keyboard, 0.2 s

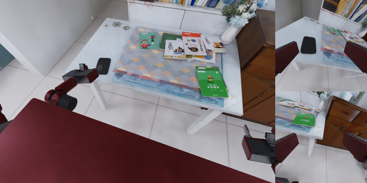R 534 573 166, 31 38 87, 93 -29 -21, 92. L -254 557 518, 30 36 88, 93 -29 -20, 92. Base. Head 19 57. Camera 725, 0 84 54, 100 0 0

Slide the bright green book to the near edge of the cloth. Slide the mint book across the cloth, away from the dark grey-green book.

B 9 4 -0.4
